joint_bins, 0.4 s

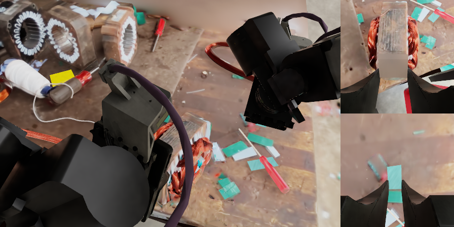R joints 39 88 43 -15 33 44, 293 -167 37, 67 -17 -72, -24 -97 0, 18. L joints -92 74 34 -7 -54 -40, 113 19 104, 79 -44 -43, -49 -87 0, 40. Camera -104 -29 454, 68 8 -73, 12 -99 1

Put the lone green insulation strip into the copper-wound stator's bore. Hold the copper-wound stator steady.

142 66 84 144 107 88 35 128 128 128 128 128 128 96
